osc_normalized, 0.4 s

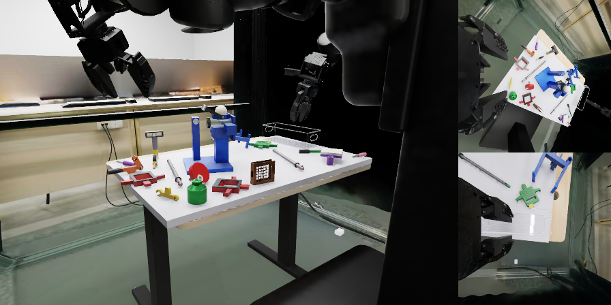R 491 -307 106, 25 9 -96, 15 -99 -5, 38. L 298 472 247, 24 -45 -86, -84 -54 4, 82. Camera -407 690 313, 79 -55 -26, -57 -82 0

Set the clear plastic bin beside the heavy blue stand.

[0.014, -0.071, -0.023, -0.008, 0.014, -0.039, 0.09, 0.000, 0.000, 0.000, 0.000, 0.000, 0.000, -1.00]
